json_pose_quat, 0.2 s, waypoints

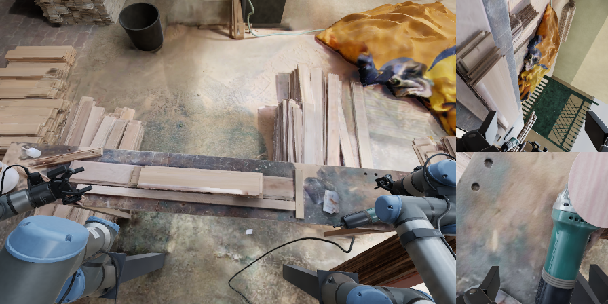R 366 -635 143, -2 -9 -100, -84 -54 6, 87. L 342 515 214, 57 -74 -36, 55 1 84, 87. Camera 154 -26 1013, 38 3 -92, 7 -100 0
{"right": {"position": [0.366, -0.635, 0.143], "rotation": [0.044, 0.878, -0.476, 0.012], "gripper": 0.087}, "left": {"position": [0.342, 0.515, 0.214], "rotation": [0.561, 0.702, 0.435, 0.058], "gripper": 0.087}}

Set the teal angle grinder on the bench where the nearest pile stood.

{"right": {"position": [0.327, -0.653, 0.138], "rotation": [0.010, 0.834, -0.552, 0.000]}, "left": {"position": [0.342, 0.516, 0.215], "rotation": [0.563, 0.701, 0.435, 0.058], "gripper": 0.088}}
